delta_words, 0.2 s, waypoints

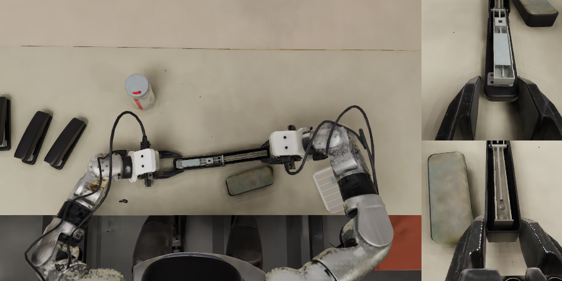R 151 818 105, -69 72 -9, -11 3 99, 26. L -47 846 83, 92 38 10, 11 0 -99, 29. Camera 855, 3 99 16, 100 -3 0

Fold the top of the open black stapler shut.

R left 22 up 39 tipaway 1 ccw 1 tipleft 1 close 4 L right 0 tipaway 0 close 29
